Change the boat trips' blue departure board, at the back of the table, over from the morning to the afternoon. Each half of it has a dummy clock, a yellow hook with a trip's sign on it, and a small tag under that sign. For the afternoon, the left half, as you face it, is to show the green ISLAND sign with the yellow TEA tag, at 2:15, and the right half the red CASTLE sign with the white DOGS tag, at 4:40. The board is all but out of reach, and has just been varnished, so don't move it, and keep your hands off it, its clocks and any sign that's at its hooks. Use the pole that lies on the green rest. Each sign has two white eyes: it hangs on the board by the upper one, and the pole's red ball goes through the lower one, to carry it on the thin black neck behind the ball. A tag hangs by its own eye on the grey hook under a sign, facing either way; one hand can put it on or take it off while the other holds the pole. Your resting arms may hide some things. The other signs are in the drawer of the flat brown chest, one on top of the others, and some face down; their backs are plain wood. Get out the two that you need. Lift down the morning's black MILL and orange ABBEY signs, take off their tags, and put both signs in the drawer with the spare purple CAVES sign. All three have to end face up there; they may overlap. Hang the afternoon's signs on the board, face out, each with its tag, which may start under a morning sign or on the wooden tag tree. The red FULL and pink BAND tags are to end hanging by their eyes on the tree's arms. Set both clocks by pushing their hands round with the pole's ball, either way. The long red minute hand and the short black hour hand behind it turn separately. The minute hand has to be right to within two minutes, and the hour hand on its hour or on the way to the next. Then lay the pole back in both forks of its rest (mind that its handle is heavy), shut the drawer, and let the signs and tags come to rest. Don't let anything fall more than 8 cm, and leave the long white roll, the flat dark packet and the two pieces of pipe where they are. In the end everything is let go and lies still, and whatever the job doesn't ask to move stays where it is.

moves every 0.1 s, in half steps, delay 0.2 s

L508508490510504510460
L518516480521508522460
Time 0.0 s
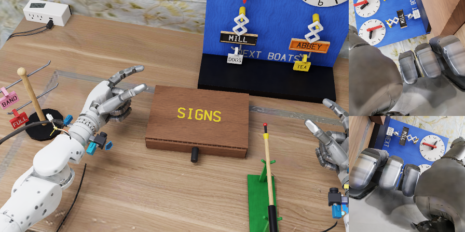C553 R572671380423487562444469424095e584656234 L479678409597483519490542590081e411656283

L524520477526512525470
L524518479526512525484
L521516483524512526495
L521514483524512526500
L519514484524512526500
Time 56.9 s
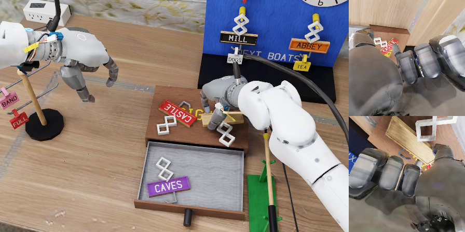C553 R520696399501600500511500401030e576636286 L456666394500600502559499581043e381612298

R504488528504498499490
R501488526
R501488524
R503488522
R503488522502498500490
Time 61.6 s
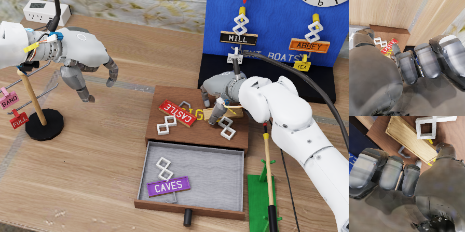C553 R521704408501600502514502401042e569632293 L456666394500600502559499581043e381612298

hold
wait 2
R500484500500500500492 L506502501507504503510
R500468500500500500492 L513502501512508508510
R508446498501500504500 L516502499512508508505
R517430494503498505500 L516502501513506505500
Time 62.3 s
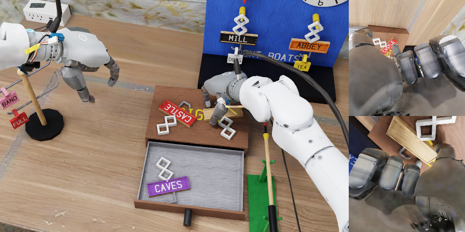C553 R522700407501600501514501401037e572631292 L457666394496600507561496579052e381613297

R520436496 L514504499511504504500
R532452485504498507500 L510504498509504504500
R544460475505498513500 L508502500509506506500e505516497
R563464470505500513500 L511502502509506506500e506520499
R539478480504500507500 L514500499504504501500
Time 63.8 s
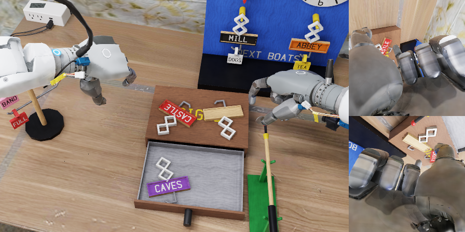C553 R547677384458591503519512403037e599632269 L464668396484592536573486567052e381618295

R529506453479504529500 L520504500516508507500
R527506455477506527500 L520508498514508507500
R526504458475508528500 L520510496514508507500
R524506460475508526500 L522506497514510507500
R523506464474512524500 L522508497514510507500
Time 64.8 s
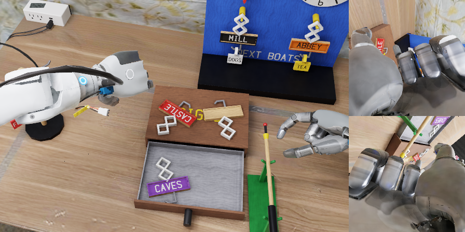C553 R558678365420558482505477403037e604634255 L471669397478576561583482553052e382622294

R514504470472516520500 L522508496514508507500
R512502471473516518500 L522508496514510507500
R512502471473516518500 L522506497514510507500
R513502473473518520500 L520508498514508507500
R513504475473518520500 L522508497514508507500
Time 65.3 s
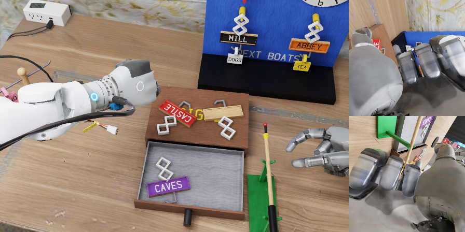C553 R561678358409538483497454411037e607633246 L475671398477565573588481544052e383624293

R513504473473518518500 L522508496514508507500
R511502475473520518500 L522506497514508507500
R511502475473520518500 L522508497514508507500
R511502475473520518500 L522506497514508507500
R512502477475522517500 L523506495514508507500
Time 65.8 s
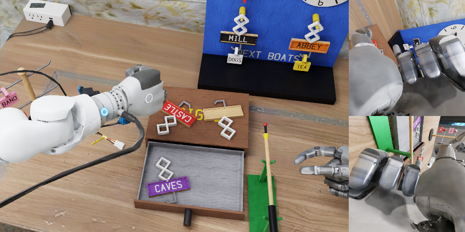C553 R564678352402518493493433426037e610630237 L478672399477552582592483536052e385626293

R510502478475522517500 L522506497514510507500
R509504476473520518500 L522508497514510507500
R509504476473520518500 L518508500514508507500
R510504478475522516500 L520508498514508507500
R504506479475522516500 L520508498516508507500
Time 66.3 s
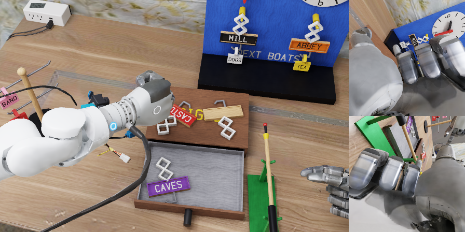C553 R567679346401500512494415448037e612626227 L483673399481537591596487526052e386629293

R500508480475522517500 L520508498516508507500
R496514480475522517500 L518510498514508507500
R492518481477524517500 L518510498512508508500
R486520482477524517500e482524463 L518508500514508507500
R482522481475524517500e479530466 L521504502516508507500
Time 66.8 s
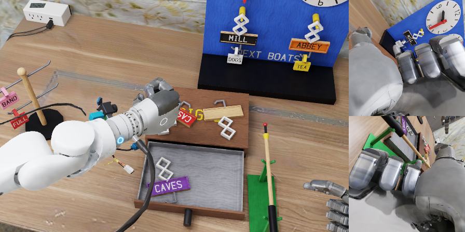C553 R566681342406491532498406467037e611626221 L486674399484524596598490519052e388632293

R477522486477524519500 L521504502514506507500
R475526487479524519500 L520504500514508507500
R473528487479524517500 L519502502514508507500
R475524489482520514500 L515504501511506506500
R480516492488516511500 L515502501509504504500
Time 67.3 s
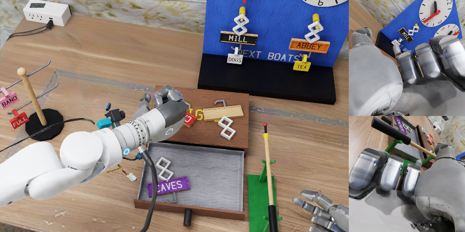C553 R561688339417487554507401487037e607632213 L490675400489510599599496511052e390634293

R489510496493508506500 L510500500
R491508498495506505500 L508498500504502501500
R491510498493508506500 L509496502506504501500
R489510496491510508500 L509500502506504501500
R489510496493510508500 L509500502505502503500
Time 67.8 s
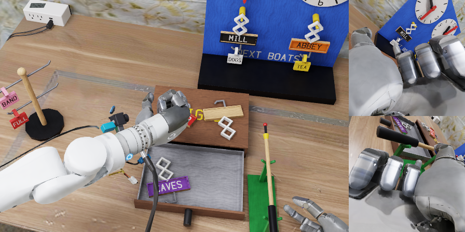C553 R558692338424487564513401495037e603636209 L492676400492503600600498508052e391635293

R489510496493508506500 L510500500505502503500
R487510495493508506500 L510498500504504501500
R491504498497504505500 L506498501
R496502499 L502498502
L502496502
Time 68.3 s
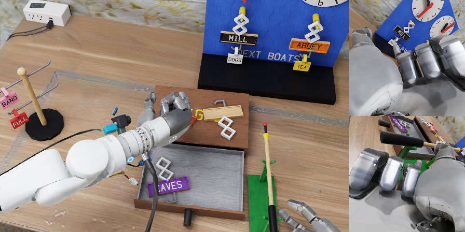C553 R556694337428487569517401499037e601638208 L493676400494501600600500506052e392636293

L502496502
L504496501
hold
hold
hold
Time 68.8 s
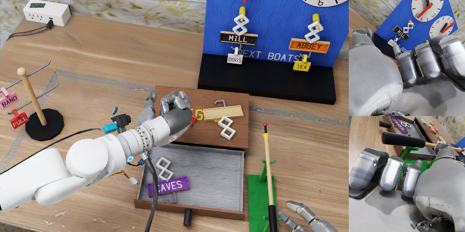C553 R556694337429487569517402499037e600638207 L493676400494500600600500506052e392636293

hold
R487500499
R477498499
R475498499
R485500499
R490500500
R488498500
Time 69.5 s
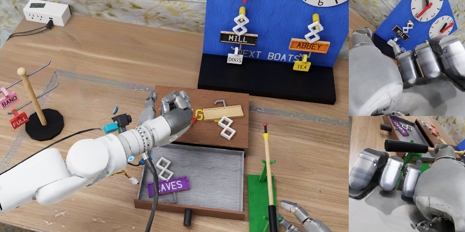C553 R552694337429486569518402499037e599639207 L493676400494500600600500506052e392636294

R485498499
R484498499
R485500499
R489498498
R496498501
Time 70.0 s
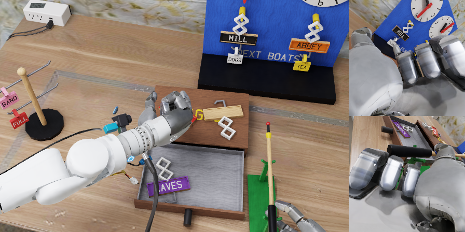C553 R548693336429486569518402499037e599640207 L493676400494500600600500506052e392636294

hold
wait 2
R500500498502486500500
R500500498506470499500
R506502501504478497500
R507502505500494498500
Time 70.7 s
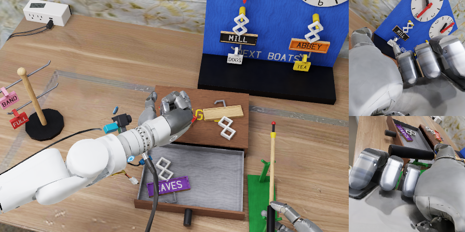C553 R547693336422484560518402498037e600639209 L493676400494500600600500506052e392636294

hold
hold
hold
hold
R502502500500500498471
R502502500500500500471
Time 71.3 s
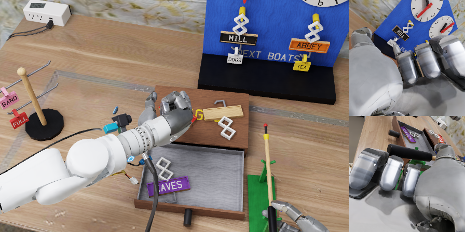C553 R548693336420485558518402499037e602638213 L493676400494500600600500506052e392636294

R500500500500500500495
hold
hold
hold
R500502498500500500504
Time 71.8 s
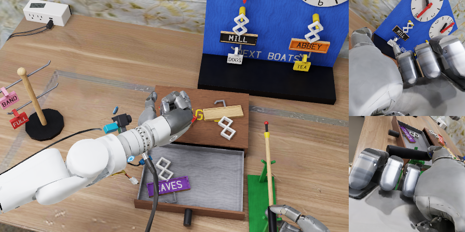C553 R548693336420485558518402499014e602638213 L493676400494500600600500506052e392636294

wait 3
R501496506500500500490
R501492514
R506480517
R510466518
R514444519
R516430517
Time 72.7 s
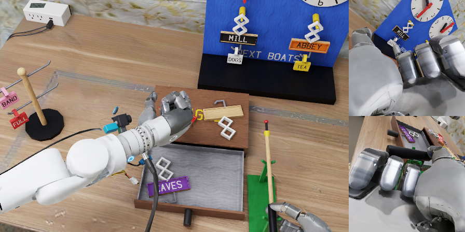C553 R549690338420486559517402500013e604637215 L493676400494500600600500506052e392636294

R518424517
R517426513
R526454535502500498490
R534482556501502496490
R535492562
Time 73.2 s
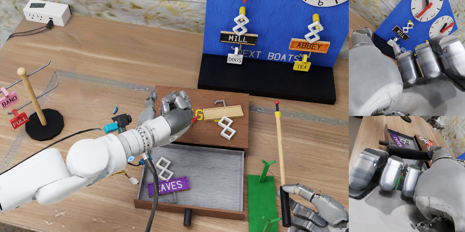C553 R554677344420487559516401500013e607633219 L493676400494500600600500506052e392636294

R530492563502502500490
R532492567500504498490
R530490563
R530488565502502500490
R533490569502502498490
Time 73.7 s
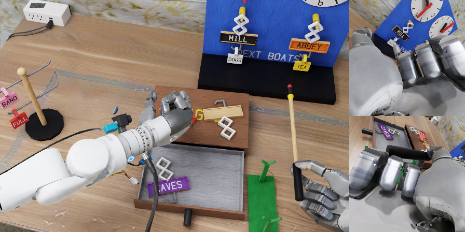C553 R562678357421490561514401501013e609633231 L493676400494500600600500506052e392636294

R530486565
R530486565502504500490
R533490569500504498490
R530490563
R530486565502502500490
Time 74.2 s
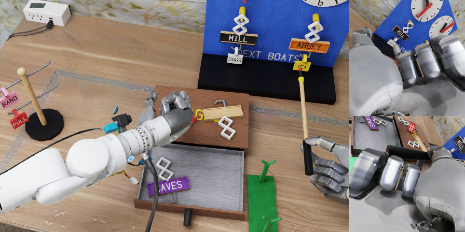C553 R571679373422493563511401503013e607633247 L493676400494500600600500506052e392636294

R530486563502504500490
R526484558
R515484542
R509488535
R505490534502500500490
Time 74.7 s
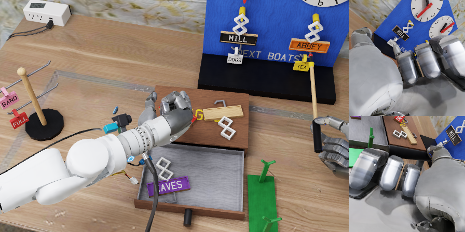C553 R577679384424495564509400503013e605632259 L493676400494500600600500506052e392636294

R505490532
R503488526
R503490522
R500490520
R500488520e503484516
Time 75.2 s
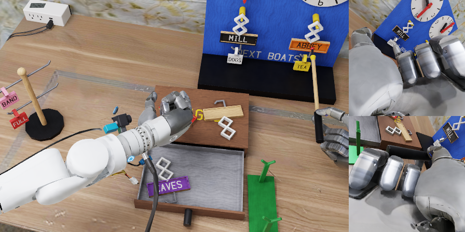C553 R579680389423495564508400503013e603629265 L493676400494500600600500506052e392636294

R502488520e503482516
R506490517
R502490512
R498488509
R497490507
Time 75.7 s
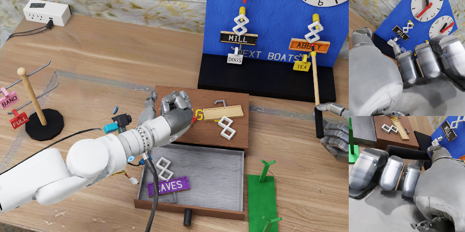C553 R580680392423495564508400503013e603627269 L493676400494500600600500506052e392636294

R497490505
R497490505
R499490504
R499492504
R501494504
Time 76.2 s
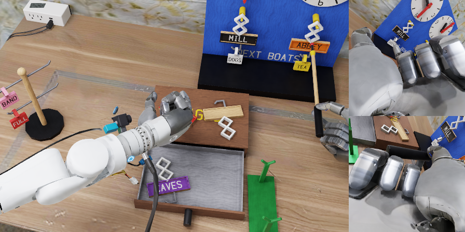C553 R579679392423495564509400502013e603627269 L493676400494500600600500506052e392636294

R500496502
hold
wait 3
R502498508498502500490
R502496518
R501496524
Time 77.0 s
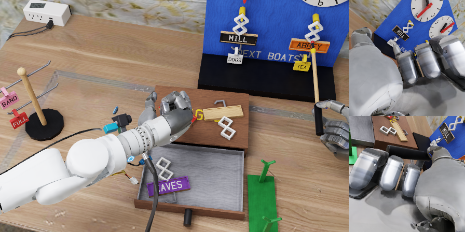C553 R580679393424494565509400502013e602626271 L493676400494500600600500506052e392636294

R501500524
R502500520
R500500512
R500500510
R500502510
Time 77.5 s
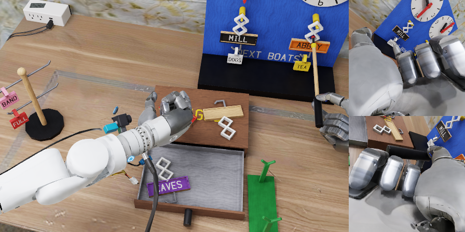C553 R580678398424494565510400502013e600624276 L493676400494500600600500506052e392636294

R501500514
R501500514e495478524
R500500510
R503504504
R504504501
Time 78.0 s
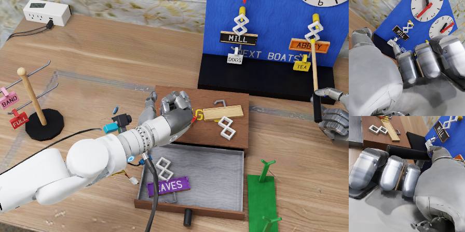C553 R580678401424494565510401502013e599622280 L493676400494500600600500506052e392636294

hold
hold
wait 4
R500492498
R500482498
R500478500
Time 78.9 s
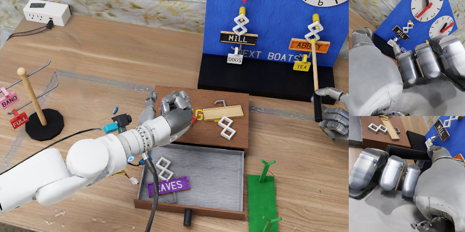C553 R580678402424495565509400503013e599621280 L493676400494500600600500506052e392636294

R502480500
R500486492
R501492485
R500500482
R501500484
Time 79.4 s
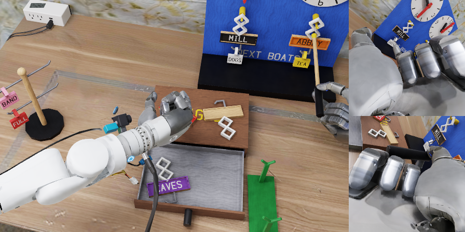C553 R580673401424495565509400503013e601621278 L493676400494500600600500506052e392636294

R500496480e519500474
R499494476e522500469
R500500471
R498502472
R499502478
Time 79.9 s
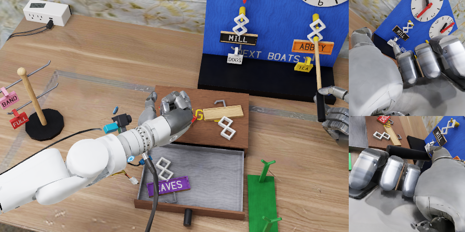C553 R579672396424494565509400503013e605622271 L493676400494500600600500506052e392636294

R500502482
R499500484
R501500484
R501500484
R501500485
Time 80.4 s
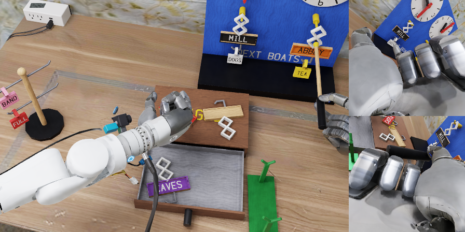C553 R578672391424494565509400503013e607623266 L493676400494500600600500506052e392636294

R500500492
hold
hold
hold
hold
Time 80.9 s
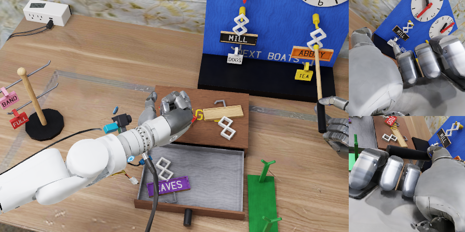C553 R578672390424495565509400503013e608623264 L493676400494500600600500506052e392636294

hold
hold
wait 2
R475492489498496500490 L513504501
R448484476498494500490 L527510503
R439482472500492500490 L533510503
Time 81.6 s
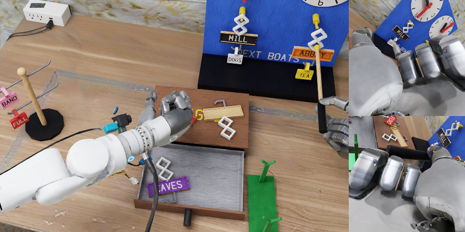C553 R577671389424495564509400504013e608624263 L494676401494500600600500506052e393637294

R441486470500492498490 L534510505
R439484470500494500490 L534510505
R441482471500494500490 L531510504
R441484470500492500490 L533510503
R439482470500492500490 L534510505
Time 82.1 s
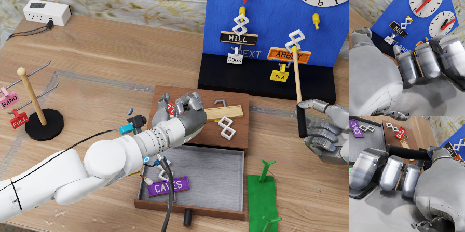C553 R560666381420495559509400504013e610625257 L503679402494500600600500506052e400640297

R441484471500492500490 L534510505
R441484470500492500490 L532510506
R439482470500494500490 L534510505
R439482472500494500490 L532510506
R439482470500492500490 L534510505
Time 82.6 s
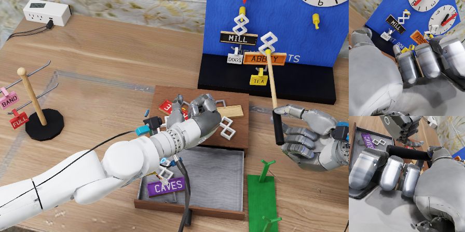C553 R545661374416496555509401505013e611625254 L511681403494500600600500506052e407643299

R439482470500492500490e508488498 L532510506
R443482473500494500490e508484500 L531508504
R466490483 L519504502
R473492487500496500490 L515504501
R473492487 L515506503
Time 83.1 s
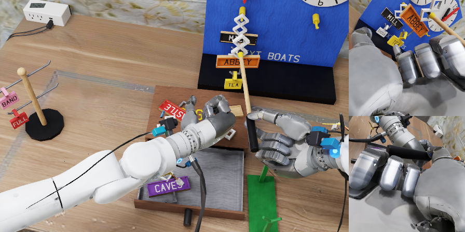C553 R533658368414496551508401506013e611624253 L518683404494500600600499506052e413645301

R469490488500496500490e506486507 L515506503
R473492489e508482507 L513504501
R482494492500496500490 L511502502
R484494493 L508502500
R484494493 L508500500
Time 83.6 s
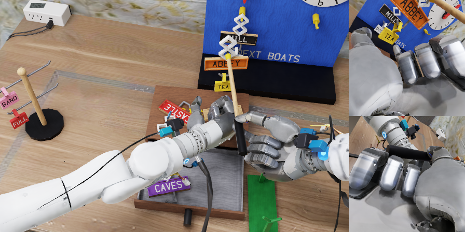C553 R528656365413496549509401507013e612622254 L520684404494501600600500506052e415646302

R484494493 L506502501
R484496493500496500490e508482507 L509502502
R487498495e508478507 L506502501
R496498499 L504498501
hold
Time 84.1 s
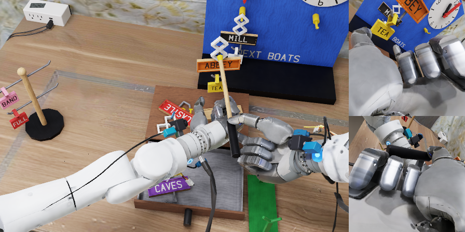C553 R525655364412496547508401507013e613621254 L522685404494501600600500506052e417646302

hold
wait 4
L499502513
L495504526
L494502530
L495500524500498502500
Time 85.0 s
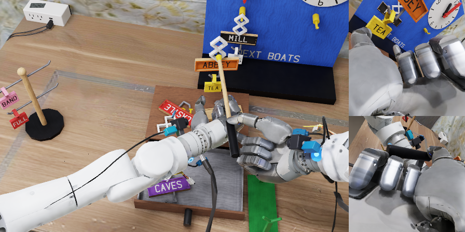C553 R524655364412496547508401507013e613620255 L522685407494500600600500506052e418646303

L498498519
L499498516
L497500517
L499498516
L499498516
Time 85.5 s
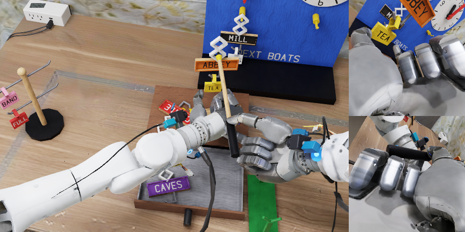C553 R524655364412496547508401507013e613620255 L521685411494500600600501506052e420645305

L499498513
L497498507
hold
hold
hold
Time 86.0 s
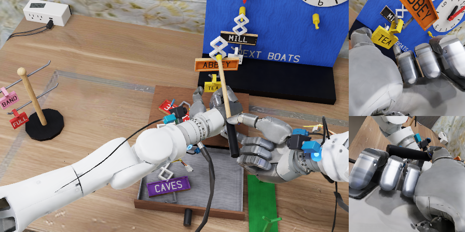C553 R524655364412496547508401507013e613620255 L521686413494500600600501506052e421645305

L500498502500500498480
L500498502500500498480
L500500500500500500493
hold
hold
hold
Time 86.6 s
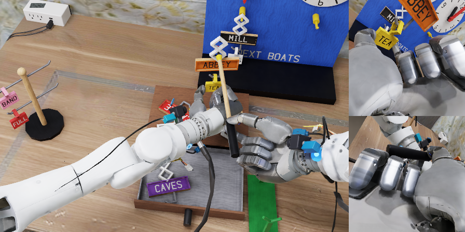C553 R524655364412496547508401507013e613620255 L521685414494501600600500506039e421644306

L500500500500500500507
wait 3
L498492500498498500490
L496484499494496501490
L488482500
L480486504
L474496503
L473500499
L471502498
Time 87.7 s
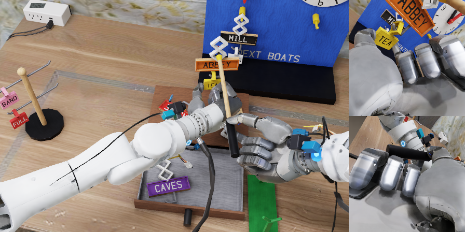C553 R524655364412496547508401507013e613620255 L518682414492502600600501508039e417643305

L467502499
L468500472
L468500443500496500490
L479508447
L460510474498492500490
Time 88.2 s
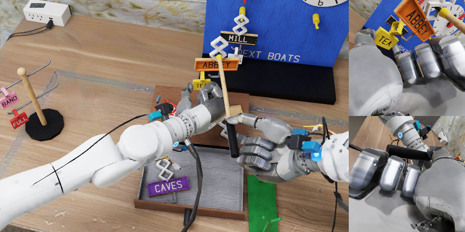C553 R524655364412496547508401507013e613620255 L511681407491502600600501509039e410643302

L434502497498484500490
L429500505498484500490
L432498506500484500490
L428500507500482500490
L428500507498482500490
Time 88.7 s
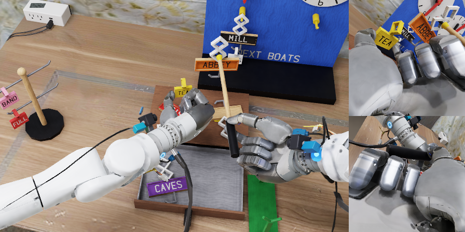C553 R524655364412496547508401507013e613620255 L497681407478502598598500522039e403642298

L426500507498482500490
L424498510500482500490
L426500509500484500490
L428498507500484500490
L426496507500482500490
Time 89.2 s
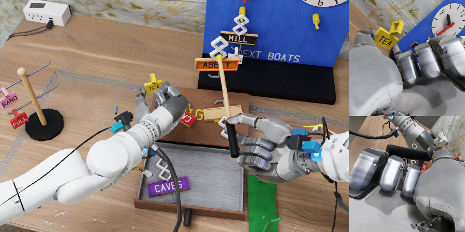C553 R524655364412496547508401507013e613620255 L481680409465503594594500535039e398640295

L428498509500482500490
L428498509500482500490
L426498507498482500490
L428496509500482500490
L426496509500482502490
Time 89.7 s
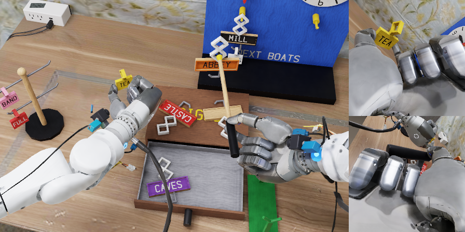C553 R524655364412496547508401507013e613620255 L463679411451503587587500549039e393638292

L424498508500482500490
L426498509500482500490
L426498509500482500490
L428498509498484500490
L435496510498486502490
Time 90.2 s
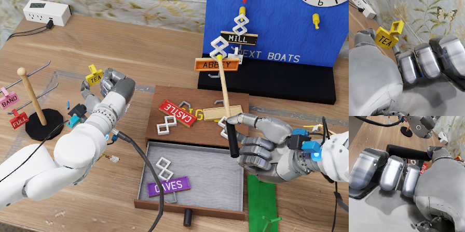C553 R524655364412496547508401507013e613620255 L446677413438503578578500562039e390636290

L453496508500488502490
L463500510500492500490
L470504512
L472502514
L476500511
